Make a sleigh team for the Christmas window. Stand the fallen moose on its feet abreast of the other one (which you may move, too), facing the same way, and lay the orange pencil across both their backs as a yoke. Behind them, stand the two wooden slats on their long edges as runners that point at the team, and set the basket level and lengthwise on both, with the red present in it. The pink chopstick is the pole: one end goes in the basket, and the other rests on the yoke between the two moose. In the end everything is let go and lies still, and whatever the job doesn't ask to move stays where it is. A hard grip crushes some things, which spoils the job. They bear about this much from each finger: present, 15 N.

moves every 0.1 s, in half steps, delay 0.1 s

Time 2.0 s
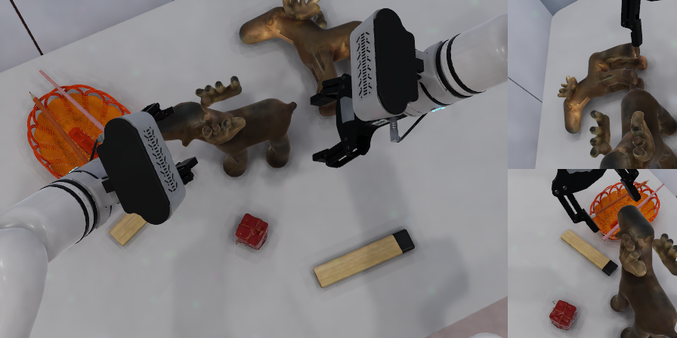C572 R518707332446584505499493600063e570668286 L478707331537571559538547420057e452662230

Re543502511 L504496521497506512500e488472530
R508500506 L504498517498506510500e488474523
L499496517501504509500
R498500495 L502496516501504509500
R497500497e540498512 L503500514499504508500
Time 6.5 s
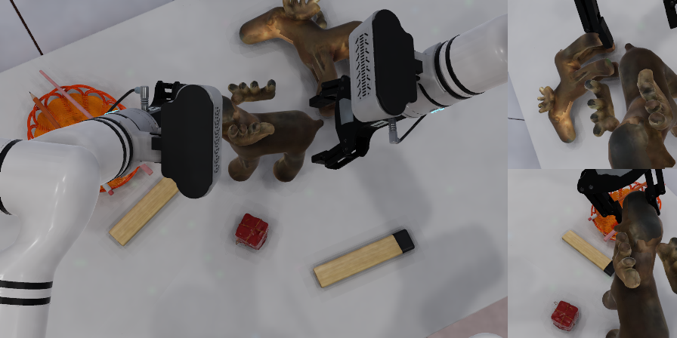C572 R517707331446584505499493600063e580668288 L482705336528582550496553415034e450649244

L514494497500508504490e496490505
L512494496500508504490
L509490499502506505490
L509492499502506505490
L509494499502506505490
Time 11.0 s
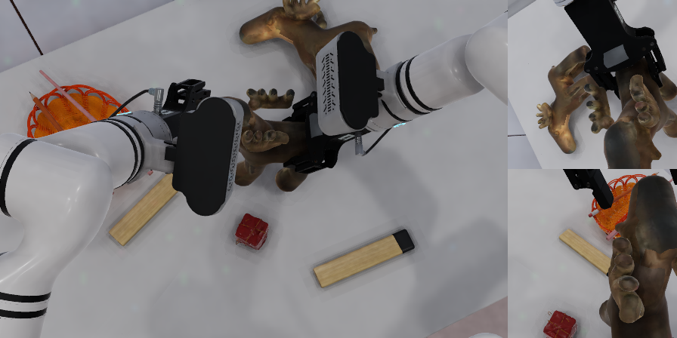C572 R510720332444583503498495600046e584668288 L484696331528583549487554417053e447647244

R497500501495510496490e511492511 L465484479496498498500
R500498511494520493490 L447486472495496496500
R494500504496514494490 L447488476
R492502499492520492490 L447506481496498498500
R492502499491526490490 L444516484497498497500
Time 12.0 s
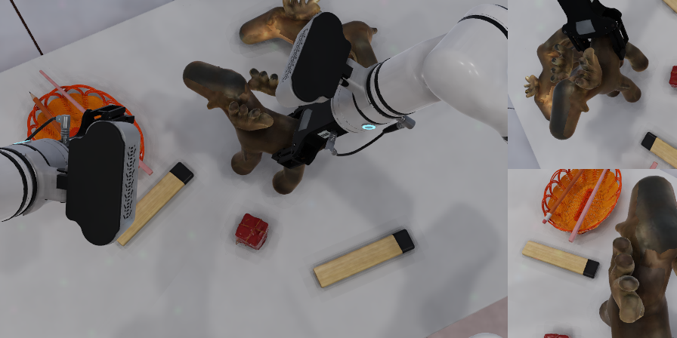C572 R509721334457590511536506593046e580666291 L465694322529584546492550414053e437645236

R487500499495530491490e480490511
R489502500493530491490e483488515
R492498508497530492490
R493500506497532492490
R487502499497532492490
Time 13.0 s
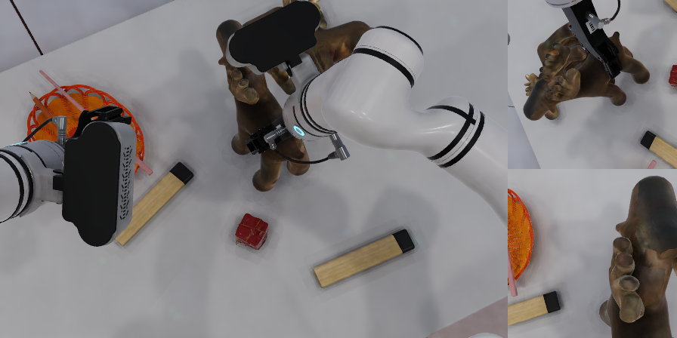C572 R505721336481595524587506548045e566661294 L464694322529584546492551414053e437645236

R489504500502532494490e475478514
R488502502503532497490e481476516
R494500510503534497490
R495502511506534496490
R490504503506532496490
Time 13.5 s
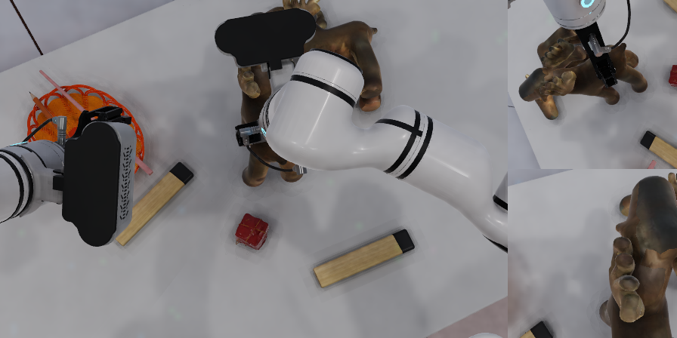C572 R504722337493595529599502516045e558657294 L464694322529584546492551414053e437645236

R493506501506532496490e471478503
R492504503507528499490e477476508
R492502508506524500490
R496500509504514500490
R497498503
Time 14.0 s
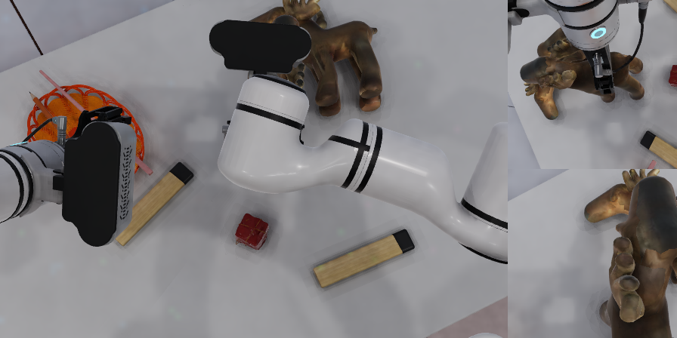C572 R503724337502594533600500493045e552653293 L464694322529584546492551414053e437645236

R498498504
hold
hold
hold
hold
R501508503
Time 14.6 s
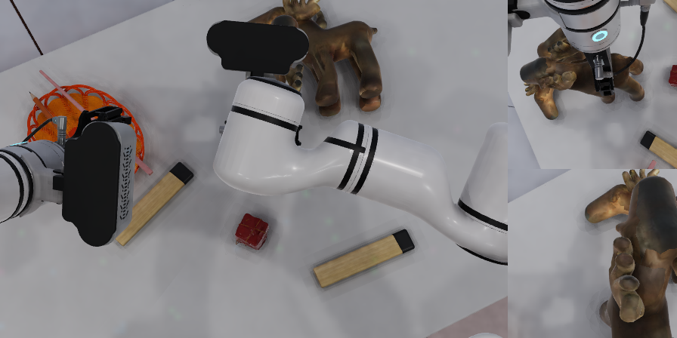C572 R503724337502594533600500492045e551653293 L464694322529584546492551414053e437645236

R499516502
R500518500501498498490
R499516497e505490513
R499512497e506486518
R500508504
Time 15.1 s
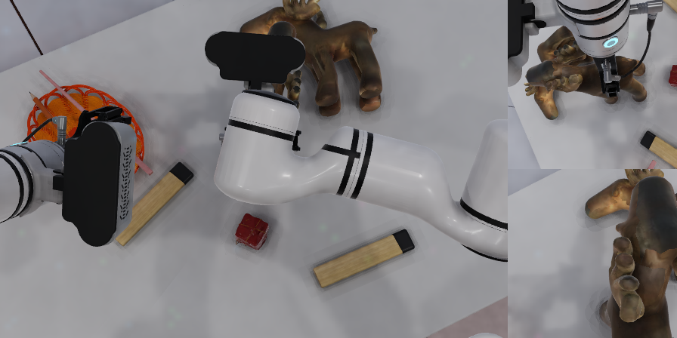C572 R503728337503594534600499493045e551652294 L464694322529584546492551414053e437645236

R500508504
R498508499
R499506497498500499518e502490512
R499502497500500500518e502488512
R499498502499500502515
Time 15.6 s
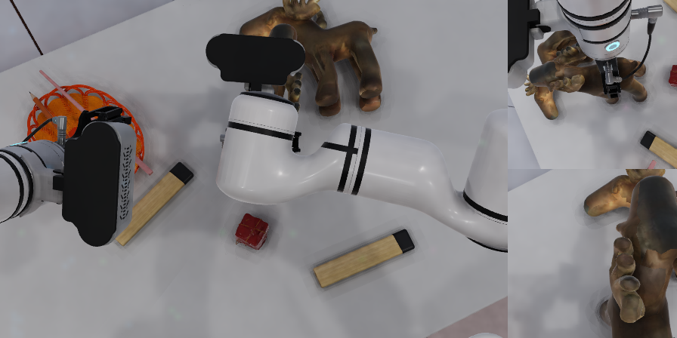C572 R503729337503594534600499493053e552651295 L464694322529584546492551414053e437645236

hold
hold
hold
hold
hold
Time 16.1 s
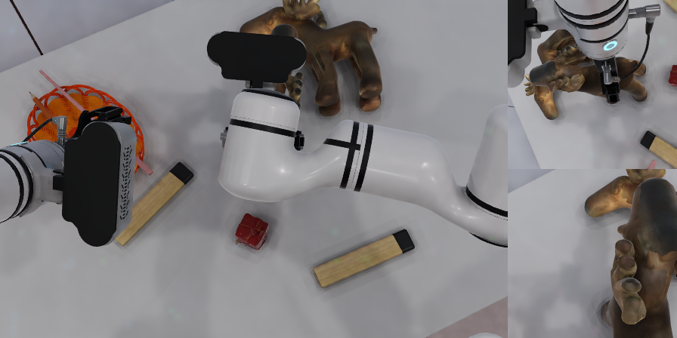C572 R503729337503594534600500493062e552650296 L464694322529584546492551414053e437645235

hold
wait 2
R499480493 L516516492496496498500
R497460486 L535530484492494494500
R501450483 L551542476489494491500
R505448483498500504500 L554544475489492489500
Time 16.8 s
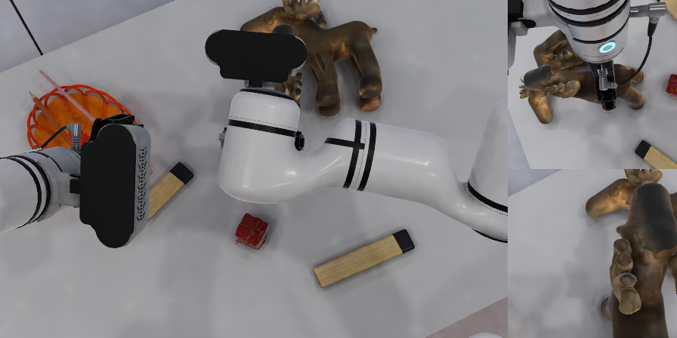C572 R502723335502594533600500493062e554650298 L470698320530585544498547412053e439648235

R507448483498500506500e518484525 L554546473489492489500
R523466490494500510500e548496531 L554544473489490491500
R536478496489498515500 L557542472489492491500
R550488499489502517500 L557544472489494491500
R534494501493502512500 L536530480492496494500
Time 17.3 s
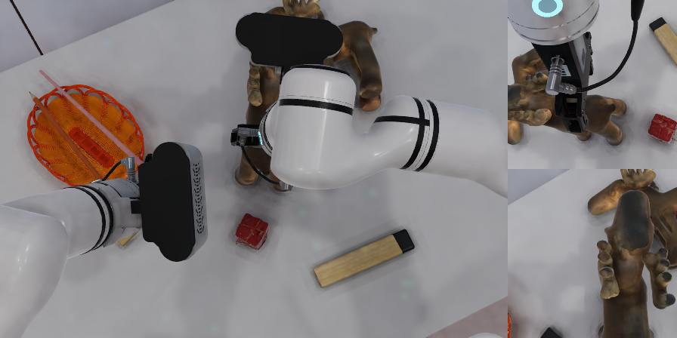C572 R506714331492596528599510495062e563650303 L482708313534586539508538408053e445655233

R540504503491500511500 L538528481492494492500
R545508501489498517500 L549536477490490492500
R560514505488502519500 L559544472489492491500
R540510503493502512500 L539526484494496493500
R540512503494502510500 L537528483492494494500
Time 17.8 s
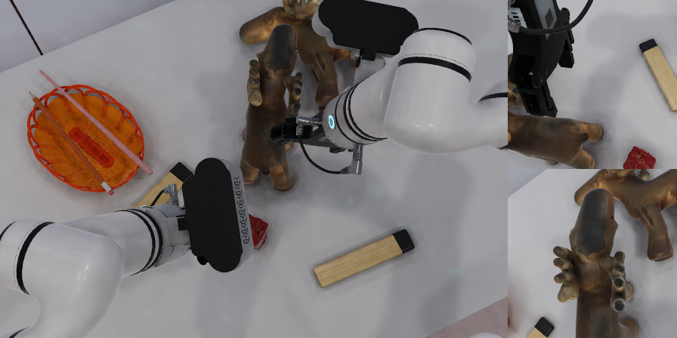C572 R518716331478596519597524494062e584656302 L494717308537586534517529406053e451661231

R540510501491500516500 L546538478488490493500
R559516505489502517500 L559544472489492491500e514512493
R538510503493502512500 L537528483494496493500e496502494
R527508502495504507500e526512478 L532528485492494494500
R519502501494500508500e522512479 L540540482488490493500
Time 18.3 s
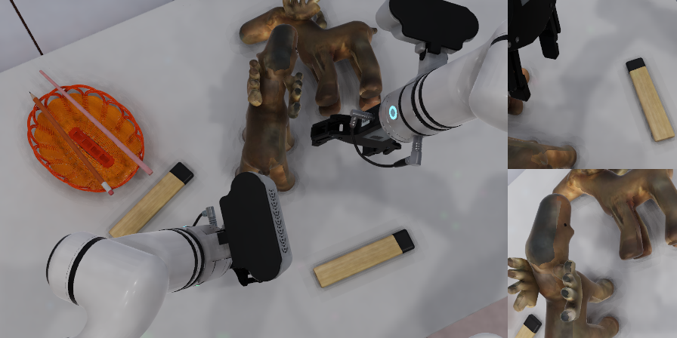C572 R526717332466593513593535493062e598659297 L504725303540587529526519405053e454663230

R523506497492500510500 L557546476487492490500
R516504498495500507500 L538528486492494494500e501498503
R510502502 L533526488493494495500e493494506
L526530495493492495500
L530532491491494496500
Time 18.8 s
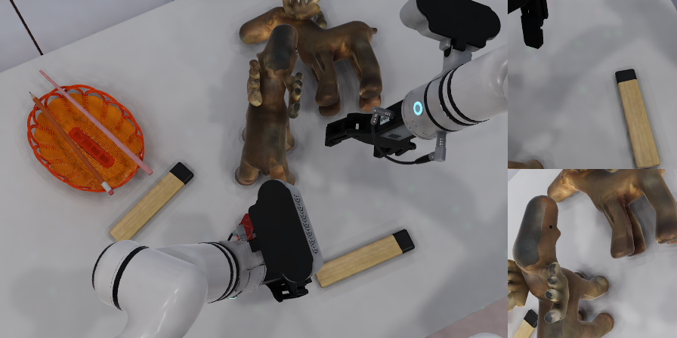C572 R530718331462592510592539492062e602661294 L513733299543587524533510406053e457665231

L532524491493496495500
L526518494495496496500e495492511
L515512495e484484513
L504508502498498499500
L506510500
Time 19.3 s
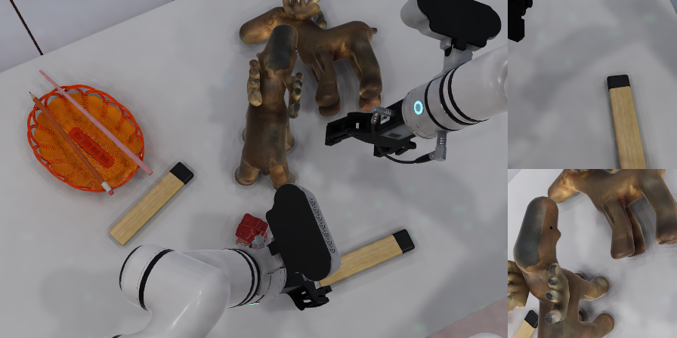C572 R530718331462592510592539492062e602661294 L519738297545587521537504407053e458664232

L510512496496498498500
L512510496e493488512
L512508496497498497500e488486514
L506506502
L504510502
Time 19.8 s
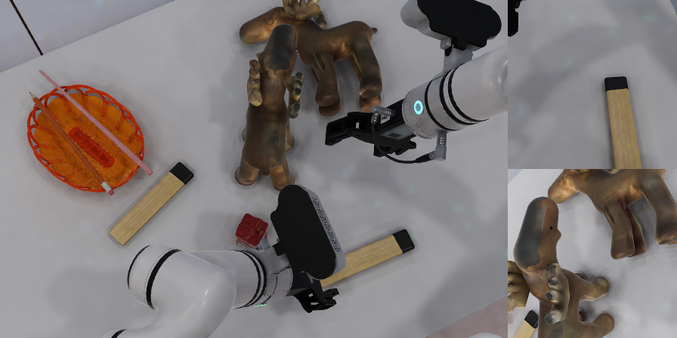C572 R530718331462592510592539492062e602661294 L521741297546587520539501408053e457662234

L505506498
L505502498e497494507
Le497494507
hold
hold
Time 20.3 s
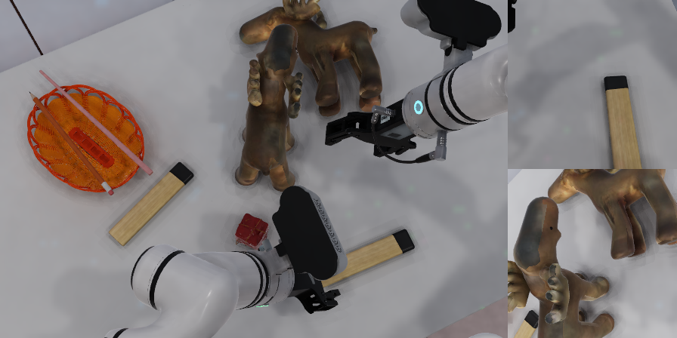C572 R530718331462592510592539492062e602661294 L522742296546587520539500408053e457662235

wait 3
L507514503498500499500
L514526508
L523528507
L525530508
L518522503e510490517
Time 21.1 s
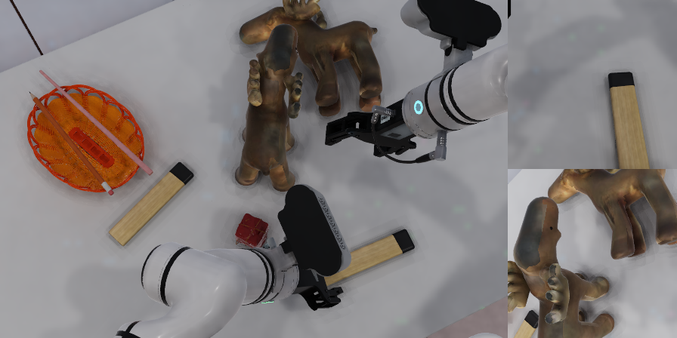C572 R530718331462592510592539492062e602661294 L524748298546587519539500408053e460662237

L514510502e499486517
L502502505500500500494
L497502503499500502494
L500502500500500500488
L501502498500500500488
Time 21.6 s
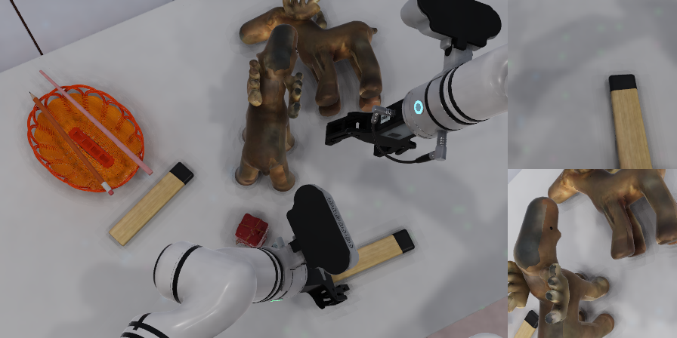C572 R530718331462592510592539492062e602661294 L526749299546587519539500408044e462661239

L501502498500500500488
L501502498500500500488
L501500498500500500488
L501500498500500500488
L500500500500500500488
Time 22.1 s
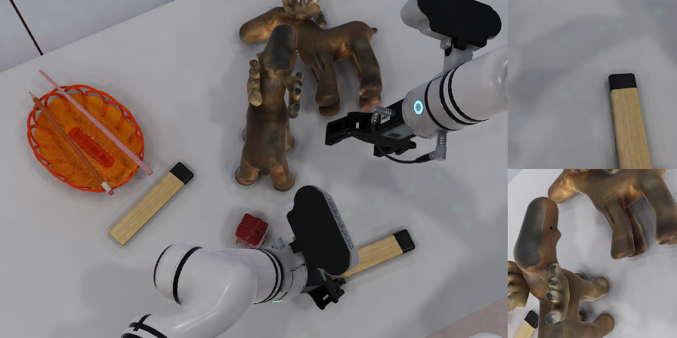C572 R530718331462592510592539492062e602661294 L526749299546587519539500408028e461661239

L498500499500500500494
L500500500500500500494
R500504478498500506494 L500480500500498500494
R500508457493500512494 L498458499498498499504
R503512434487500516488 L492464499496492494500
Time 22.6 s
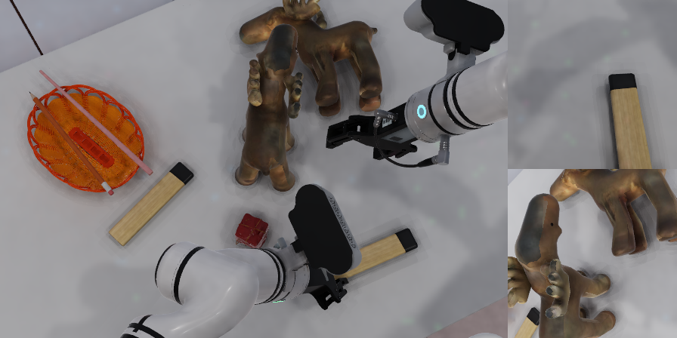C572 R530718329459591509591541492059e604662291 L527746298546586519540499408028e460660239

R505510429487500521488 L486476498493484491500
R506508433488498519488 L488486493491482490500e470494490
R501516435486500518488 L489490495490480487500e472494489
R492522436486500523488e510528422 L486494498491480485500
R492522445488500519493e502524432 L488498497492482488500
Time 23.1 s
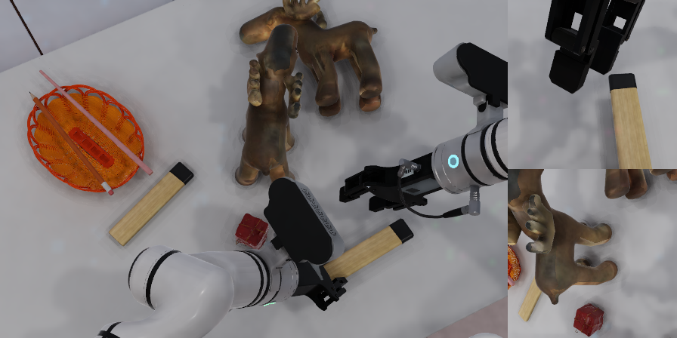C572 R530721313444583500583555490038e612667277 L525741297552583520552488415028e454659236

R488522461488502513500 L491498496490480487500
R482522471491502511500 L491494496488476482500
R486514481493500506500 L492496499492484488500
R493504491 L490498498489484489500e487498490
R495500496 L491494501485476483500e485500485
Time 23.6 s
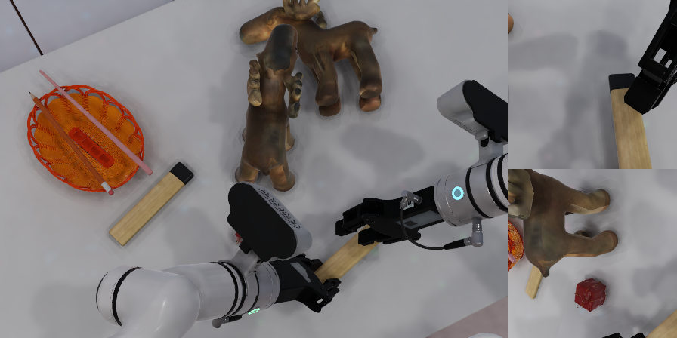C572 R528726305437577494577562485034e612671267 L523741296558578522562474426028e452662231

R497502497 L485498500486472481500
R497502497 L487496499484472481500
R497502497 L487496499482474480500
L487494499484474481500
L490494498484474481500
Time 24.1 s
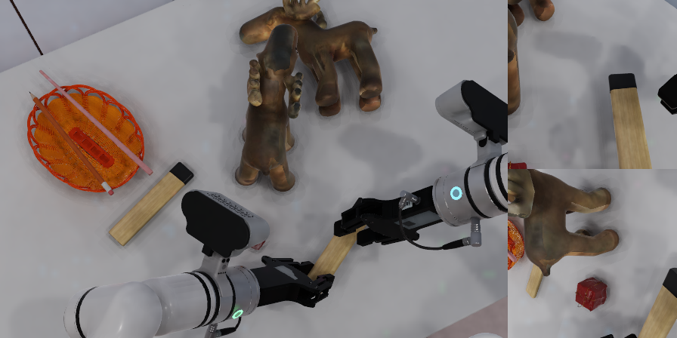C572 R528726305437577494577562485034e611671267 L521739295565571526571453447028e450664226

L490494498483476478500
L490494498483476478500
L493494495483476478500
L494492493484476476500
L494492493484476476500
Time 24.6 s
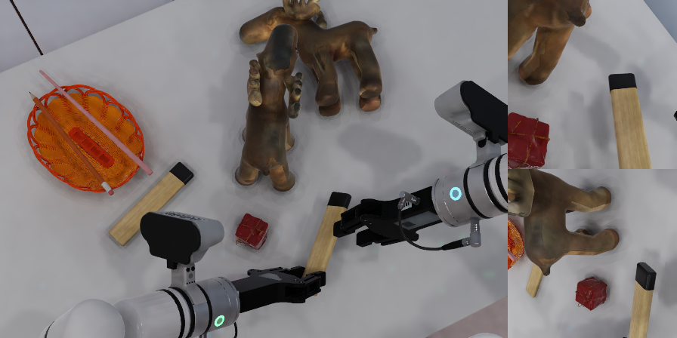C572 R528726305437577494577562485034e611671267 L518738295572562531569434472028e450666220

L496492494485480479500e498506480
L496494494487482479500e497504481
L495498496494488489500
L496500498
hold
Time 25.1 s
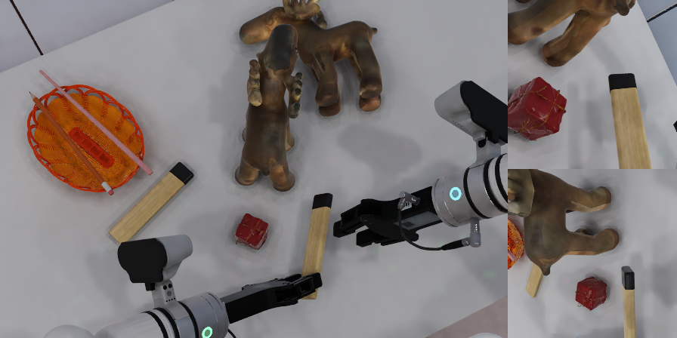C572 R528726305437577494577562485034e611671267 L517737293576554536561422489028e450668216

hold
hold
R487512499501500498500
R477526499500500494500
R470528499
R472524499
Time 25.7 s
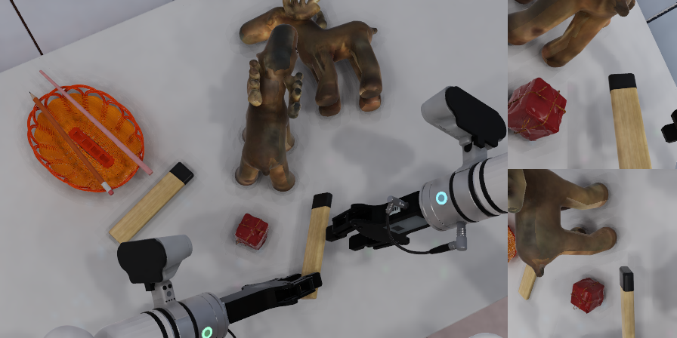C572 R525730304439579494579560485034e609672267 L517737294576554536561422489028e450668215

R481518499
R485514500
R487514501
R487512499
R489510500e505496509
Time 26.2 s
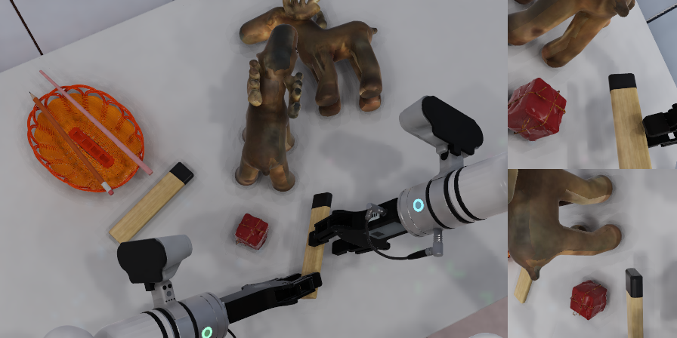C572 R520734304439579494579560486034e605673267 L517736294576554536561422489028e450668215

R491510501e508494512
R500506506
R498506504
R495508502
R493506501
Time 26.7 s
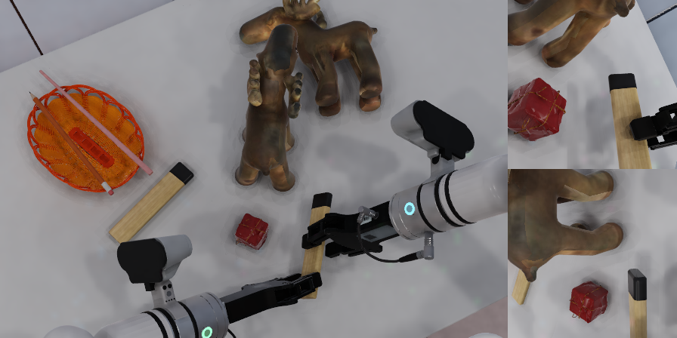C572 R519737304439579494579560486034e606673269 L517736294576554536561422489028e450668215

R496502500500500500494
R499500502500502500494e508496508
R499500502500502500488e508496506
R502498505503500499488
R500498504502500501488
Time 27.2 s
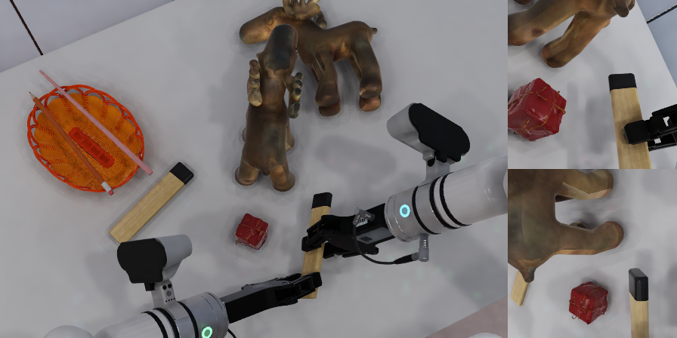C572 R518738304439579494579559485022e606673269 L517736294576554536561422489028e450668215

R502498501500500500490
R502500501500502500492
R502500501500500500494
R502502501500500500494
R502502501500500500495
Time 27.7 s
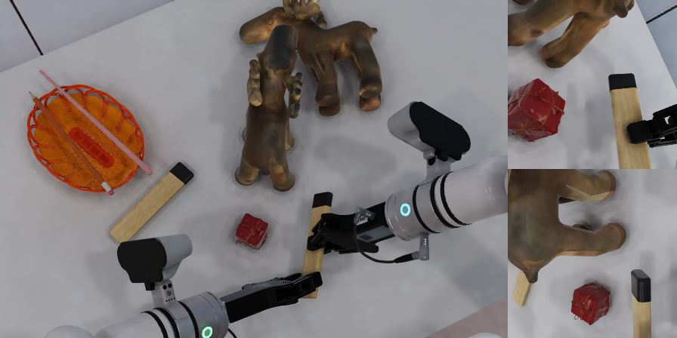C572 R518737304439579494579560485010e606673269 L517736294576554537561421489028e450668215

R502502501501500498495
R502502501501500498504
hold
hold
hold
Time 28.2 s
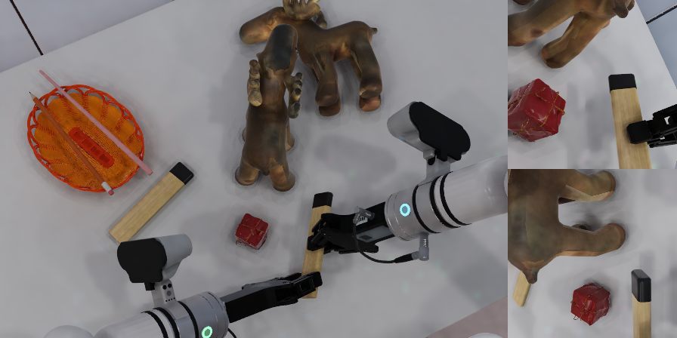C572 R518737304439579494579560485010e606673269 L517736294576554537561422489028e450668215

L499500497500502500520
L499500497500502500520
L500500500500500500513
R497496497
R497496497
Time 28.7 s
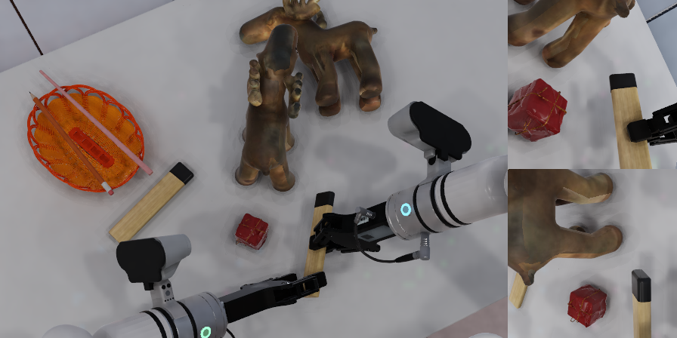C572 R518738304440580495579559486010e606672269 L517736294576554536561422488047e450668215

hold
hold
L484488491
L466476482
L445474482501502507500
L433472483504502510500
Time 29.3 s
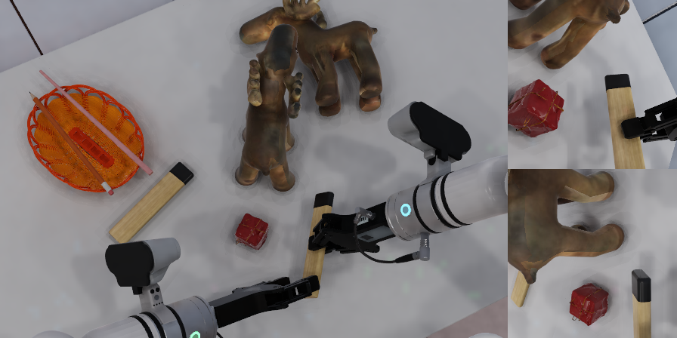C572 R518737304440579495579559486010e605672270 L512732291576555536562422488047e446666213

L445478486504502510500
R492502494497498486500e488494534 L443492496507506520500
R486502488496496472500e464492561 L439494507512514529500
R479494493500490468500 L428496518514516534500
R480494492499490465500 L426498522514516534500
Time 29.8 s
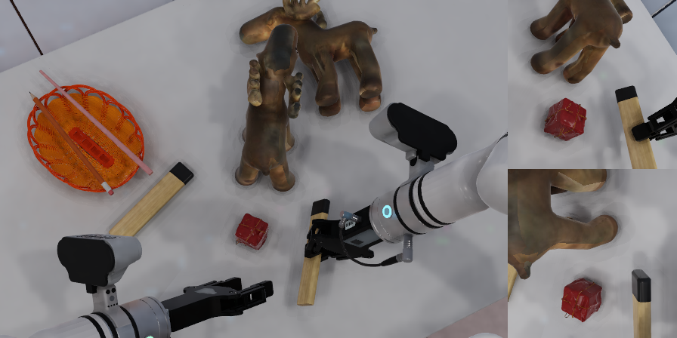C572 R517738302451587491587547484010e601671277 L498729291568564535572435478047e437660210

R475494488498490467500 L427502524512516533500
R475494488498490467500 L431504526510516532500
R482496492499492480500 L456502517507510520500
R482498492499492480500 L457506519507512520495
R489506489496494468500e415456543 L442510526508516529495
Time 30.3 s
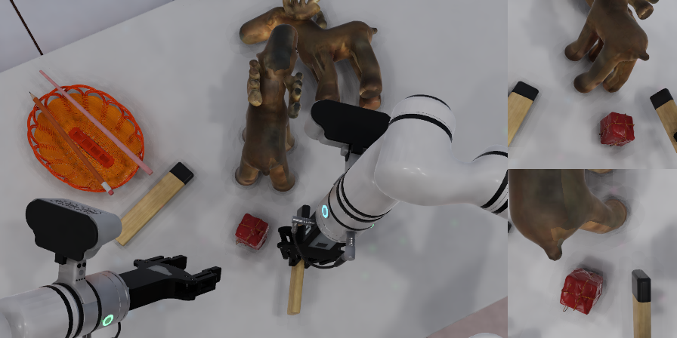C572 R513738299477596487597522488010e581667290 L482730296555576534582457463046e432653216

R482498492498494480500e437460537 L459504522505510519500
R484508498498494484500 L460506523505512519500
R494530500498496478500 L445516529506516528500
R488518493499496487500 L462506523505512519500
R487520495 L467510523505514519500
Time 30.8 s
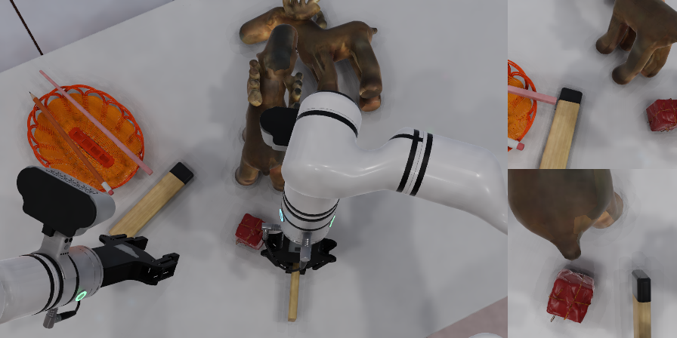C572 R511742297499599483600500492010e565659296 L469732303541585533584478450043e432648224

R496530500e494494504 L456518527505516526500
R498524499e499492508 L471510523503512519500
R494510504 L481510520503512514500
R498510506 L479516519501512518500e518502525
R498510504 L483514519502512516500
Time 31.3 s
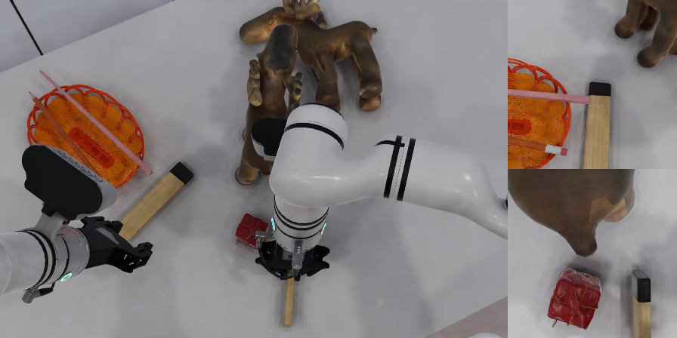C572 R511747297499599483600500492010e563658296 L461736307530590531581493441043e434646230

R497508501 L492512514502510512500
R498504499500498500520 L489510511502506512500
R497502501500498500520e499488513 L492508510503508510500
R497500501500500500514e500486515 L494508510501508507500
R495496507 L494508508500506506500
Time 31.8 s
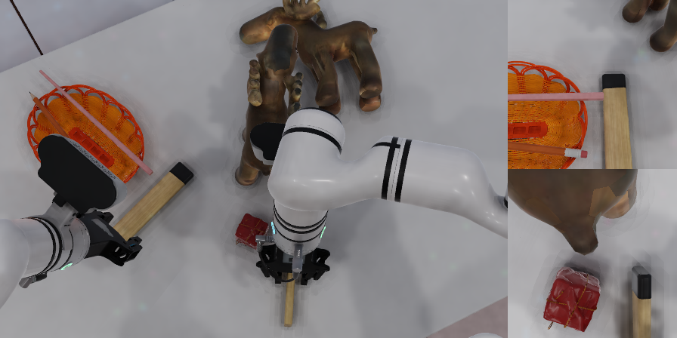C572 R511748296499598482600499493028e562657296 L457740310522593530576503435043e437646234

R498498506 L496506509501504507500
L496506509501506507500
L497506507500504506500
L500502504
Re503490510
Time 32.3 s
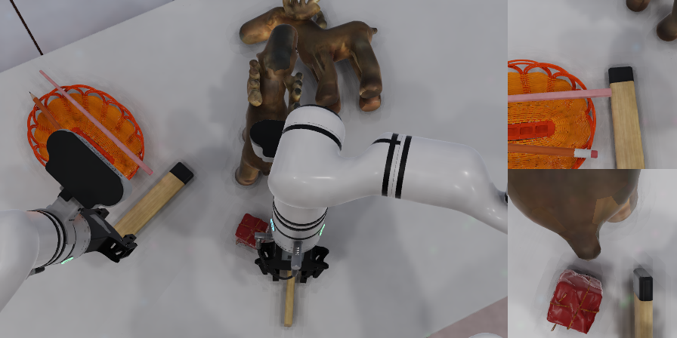C572 R511748297499598482600500492029e562656297 L455741312518594529574507433043e438646237

Re503490510
R498498504
hold
hold
hold
R501482503
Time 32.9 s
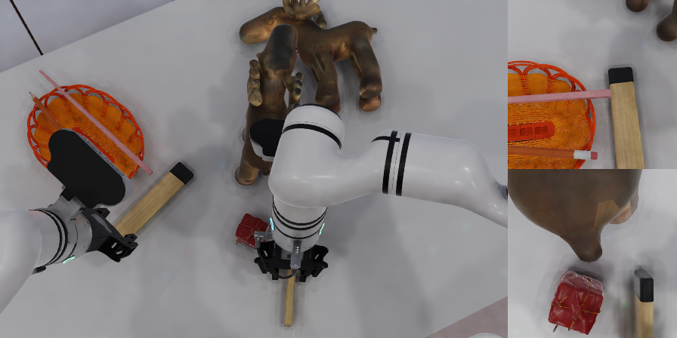C572 R511748297499598483600500492029e563655299 L456741312518594529573507432043e439646237

R500464506
R502444512501500503500
R503432514
R505454513499500502500
R513456512501498513500
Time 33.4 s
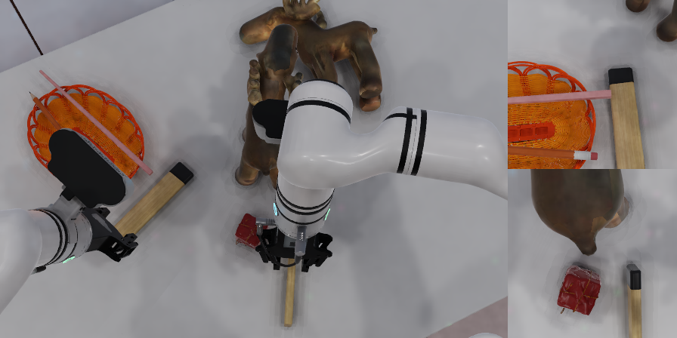C572 R511737299498598483600501492029e566652302 L456741312518594529573507432043e439646237

R524444510501498524500
R527460513499502517500
R535466514499502519500 L505514504
R537452509499498528500 L507528509
R534472512502502516500 L508520506
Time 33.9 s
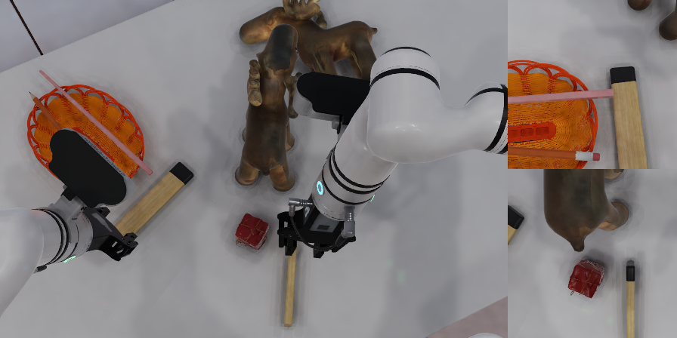C572 R516723301476595482597524495029e586653304 L455744312517594529573507432043e441646238

R531482508501502518500 L511518509
R527474502500498530500 L508528512
R531488504499502528500 L512524507
R520502499499504523500 L513514505
R508504497498502514500e532520464 L505506504501500498494
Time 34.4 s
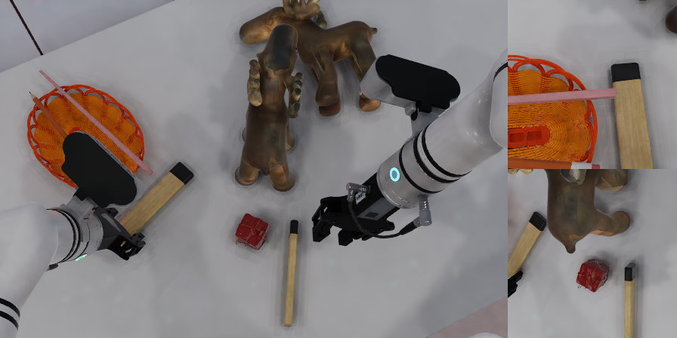C572 R521719302457589484590543496029e605655299 L457749314518594529573507432043e446648241

R503502497e506512485 L502502501501500498494
R498500495 L502500501501500498488
R500500496 L502500501500500500488
L500500500500500500488
L500500500500500500488
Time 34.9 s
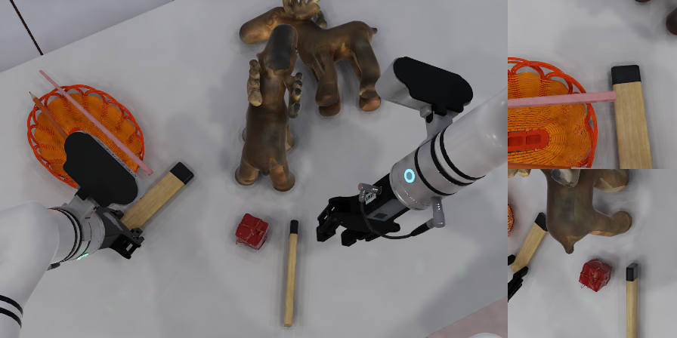C572 R522719302454587484589546495029e609657294 L457749314518594529573507432028e446649242

L500500500500500500494
L500500500500500500494
L503476499501498498494
L506452496499498497504
L516456476496492488500
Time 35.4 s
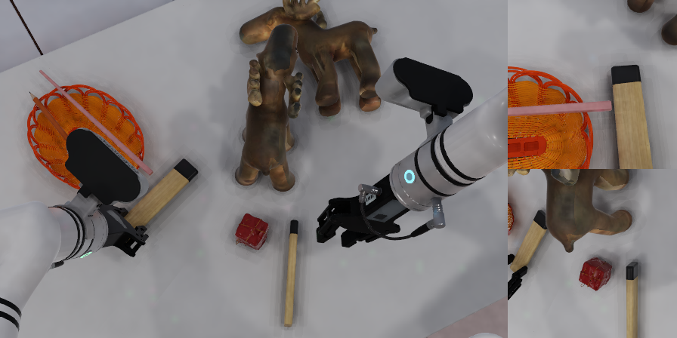C572 R522719302454587484589546495029e609657294 L460744314520593529574505433028e444648240

L531468461494484478500
L523484464493488484500
L528490468492488482500
L546488463491482475500
L534492469492486482500
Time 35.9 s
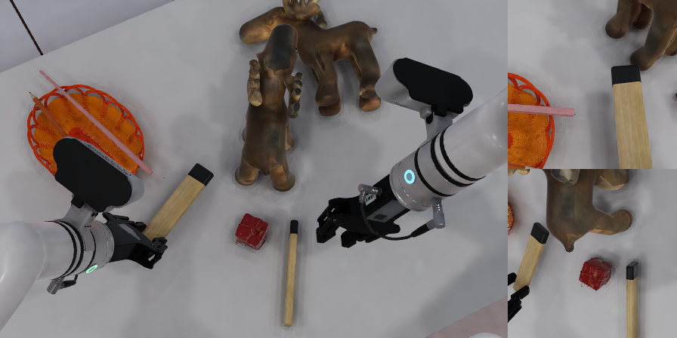C572 R522719302454587483589546495029e609657294 L469739307532590528581489442028e438648233

L534492469492488482500
L549486466491484475500
L536492471492488482500
L535492473491486481500
L552488469489482474500e508528469
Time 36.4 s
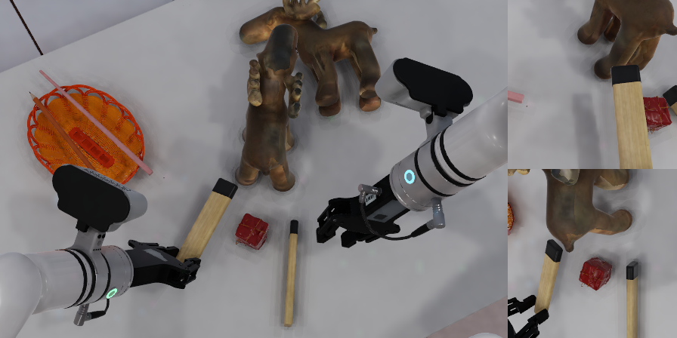C572 R522719302454587483589546495029e609657294 L479736300545585526583470454028e436652226

L536494476492490484500e510524476
L541496474491490481500
L556488473490484472500
L566490466485482468500
L564492470485482468500
